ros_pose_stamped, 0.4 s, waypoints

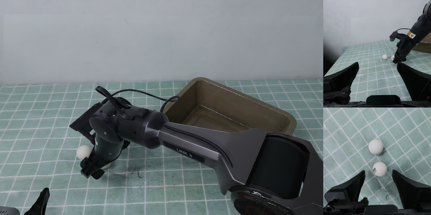R 309 172 40, 18 27 -95, 84 -55 0, 68. L 177 287 155, 95 -4 -31, -8 -99 -11, 100. Camera 10 21 547, 68 1 -73, 0 -100 -2
right_pose: {position: {x: 0.3091, y: 0.1716, z: 0.0402}, orientation: {x: -0.867, y: -0.470, z: -0.146, w: 0.077}}
right_gripper: {position: 0.0682}
left_pose: {position: {x: 0.1768, y: 0.2868, z: 0.1555}, orientation: {x: -0.808, y: 0.066, z: -0.585, w: 0.023}}
left_gripper: {position: 0.1004}

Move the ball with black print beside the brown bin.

right_pose: {position: {x: 0.3162, y: 0.1807, z: 0.0244}, orientation: {x: -0.868, y: -0.464, z: -0.157, w: 0.081}}
right_gripper: {position: 0.0678}
